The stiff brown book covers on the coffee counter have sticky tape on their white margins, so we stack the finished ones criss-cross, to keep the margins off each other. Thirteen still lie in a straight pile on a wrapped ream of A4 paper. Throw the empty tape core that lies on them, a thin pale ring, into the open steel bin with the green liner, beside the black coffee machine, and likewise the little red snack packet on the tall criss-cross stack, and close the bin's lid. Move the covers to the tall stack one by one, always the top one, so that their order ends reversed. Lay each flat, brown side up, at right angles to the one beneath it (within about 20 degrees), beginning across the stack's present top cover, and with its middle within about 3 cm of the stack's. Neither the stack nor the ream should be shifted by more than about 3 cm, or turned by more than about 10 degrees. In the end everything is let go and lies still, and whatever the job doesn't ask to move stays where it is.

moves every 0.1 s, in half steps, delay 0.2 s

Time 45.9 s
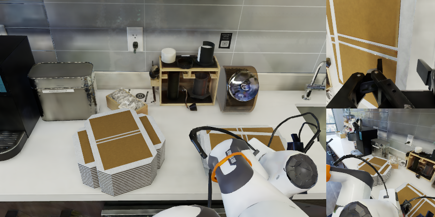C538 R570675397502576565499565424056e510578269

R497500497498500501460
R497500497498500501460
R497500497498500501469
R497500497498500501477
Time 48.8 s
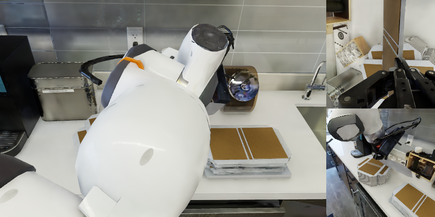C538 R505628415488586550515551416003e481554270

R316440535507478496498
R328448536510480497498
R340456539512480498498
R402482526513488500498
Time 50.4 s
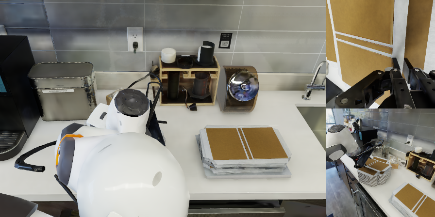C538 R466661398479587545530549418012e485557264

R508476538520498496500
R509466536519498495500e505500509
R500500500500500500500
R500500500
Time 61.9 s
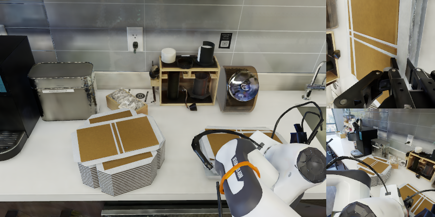C538 R569665400497573568504568427014e513584262

R461362550484502500491
R438370541481510503494
R416378530478518502500
R379398530470536504500
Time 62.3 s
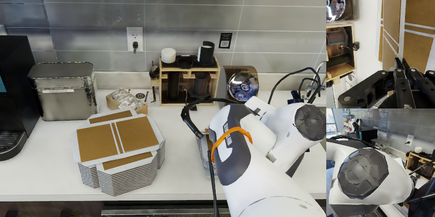C538 R562644409496573569505569427003e507575264

R351422527461552506500
R331450525453566505497
R327472524446576503497
R333492518446582501497
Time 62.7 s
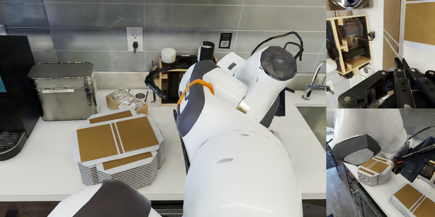C538 R543623419499576565492565424003e494563270

R342504519452586498497
R347512515463588497497
R352506513475590492497
R353502505488590489497
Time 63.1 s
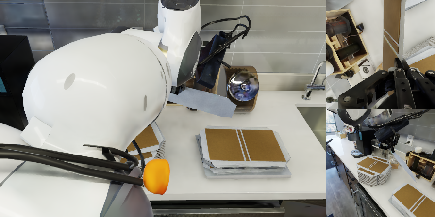C538 R511617425512588545462546420003e470549281

R351498502499590486497
R352500500504586483497
R355502501507584481497
R394524504507568481497
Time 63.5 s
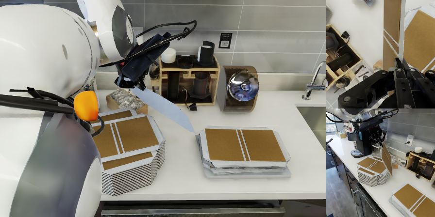C538 R481619427529591530434541437003e458547288

R434546508506554482497
R459556500504536483497
R469558487503524487497
R460562476504516486497
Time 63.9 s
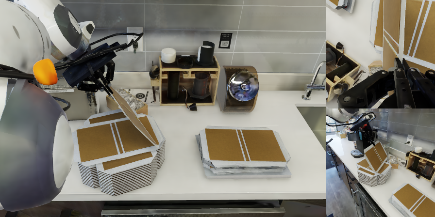C538 R459625427540589522421545459003e450547294

R448568468506510485497
R445588462505508488497
R443608459504506489497
R452612464502506490495
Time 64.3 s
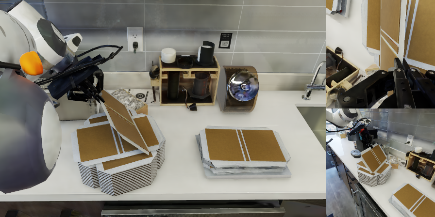C538 R452633425546586521421551465004e446548297

R467612470502506493494
R484602477502506493492
R497592484502506493490
R510580490501506494489
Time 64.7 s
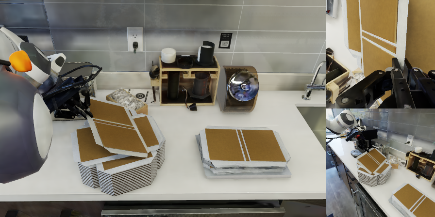C538 R442646421549584522423554466011e443548299

R515572493502506496488
R517562496502506496488
R520554496502506496487
R522540498502506496490
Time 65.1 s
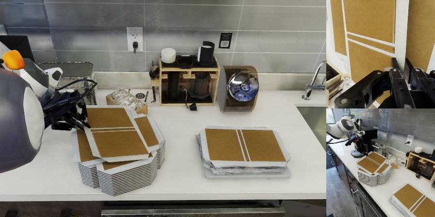C538 R440655419550584521423554466014e440549301

R523528499503504497490
R523520499503504497490
R523516499503504497490
R523514499503504497490
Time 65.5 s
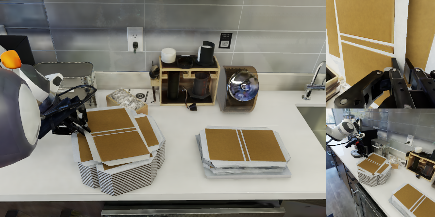C538 R439659419550584521423554466014e438550303

R522514498503504497490
R519514497
R514512499
R507508499
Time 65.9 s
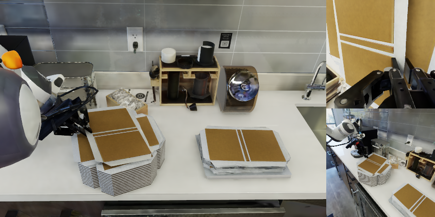C538 R441660419551583522424555467014e439550303

hold
hold
R497496500
R497494500
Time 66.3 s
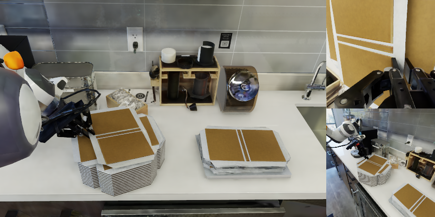C538 R443662419551583521423556468014e438550304

R496494501
R497494500
R497494500
R497494500
R497494500
R497494500
R497492500500500500540
R497492500500500500540
R494484499500500500540
R493476498500500500529
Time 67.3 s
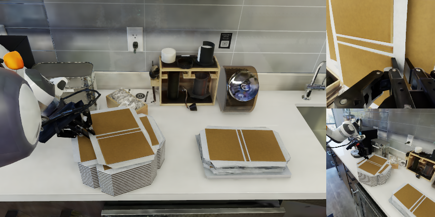C538 R442662419551583521423556468020e438550304

R491444495499500498520
R489416493499500498510
R536402491497472500500
R585402487496444501500
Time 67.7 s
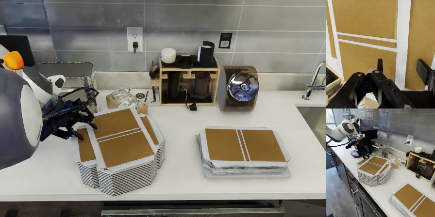C538 R441658419551583522423556469055e440549302

R655430480494414499500
R700464472494394505500e713514360
R717496473492392506500e712534374
R704514477492394509500e704552398
